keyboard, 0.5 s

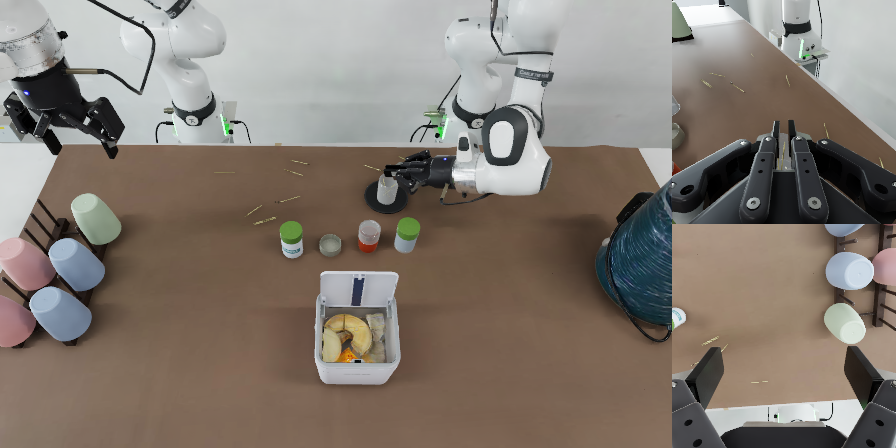R -383 518 512, 0 100 -1, -100 0 8, 88. L 149 790 741, -82 41 39, 43 0 90, 12. Camera 889, 2 81 59, 100 -2 0

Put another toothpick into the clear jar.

L> a65 r20 s4 k1 q12 l21 z6
